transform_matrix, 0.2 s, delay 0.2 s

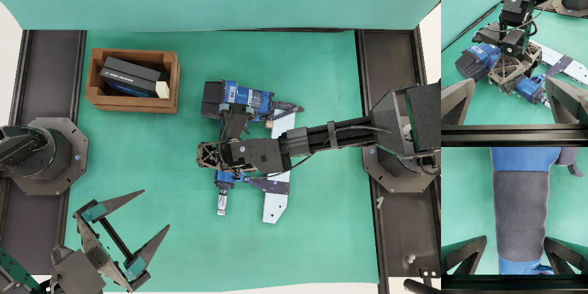R -11 2 28, 12 9 -99, -11 -99 -10, 69. L -141 134 271, 60 -74 -31, -80 -58 -17, 69. Camera -132 21 781, 20 -1 -98, -1 -100 1
right matrix: 0.986 -0.111 0.124 -0.011 -0.122 -0.989 0.085 0.002 0.113 -0.099 -0.989 0.028; gripper: 0.069
left matrix: 0.056 -0.799 0.599 -0.141 -0.350 -0.578 -0.738 0.134 0.935 -0.168 -0.312 0.271; gripper: 0.069

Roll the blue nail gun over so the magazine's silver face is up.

right matrix: 0.986 -0.113 0.126 -0.008 -0.121 -0.991 0.059 -0.004 0.118 -0.073 -0.990 0.018; gripper: 0.008
left matrix: 0.055 -0.799 0.599 -0.141 -0.352 -0.577 -0.737 0.134 0.935 -0.170 -0.312 0.271
